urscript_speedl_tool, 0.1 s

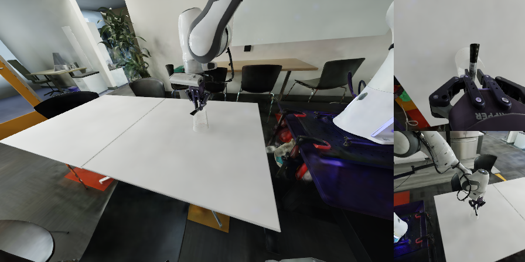R -11 274 547, 1 100 3, -83 0 56, 24. Camera 404, -5 61 79, 100 8 0

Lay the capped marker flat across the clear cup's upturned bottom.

speedl(in_tool([-0.003, 0.001, -0.021, 0.02, 0.01, -0.06]), a=5)
rq_move(65)
